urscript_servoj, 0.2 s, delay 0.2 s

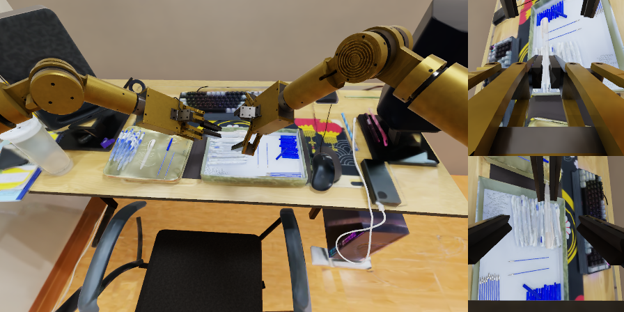R joints -24 77 39 -49 59 60 -57, 643 -15 115, 38 50 -78, 90 -2 43, 91. L joints 23 77 -26 -54 -70 47 53, 655 43 101, 35 -64 -68, -89 0 -46, 9. Camera 201 -53 558, 62 6 -78, 7 -100 -3
servoj([-0.4131, 1.3367, 0.6793, -0.8498, 1.0301, 1.0446, -1.0011]) # right
rq_move(1) # right
servoj([0.4023, 1.3461, -0.4547, -0.9439, -1.2174, 0.8255, 0.9308]) # left
rq_move(229) # left

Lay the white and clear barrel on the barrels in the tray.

servoj([-0.3983, 1.3564, 0.6479, -0.8196, 1.0405, 1.0017, -1.0446]) # right
rq_move(243) # left
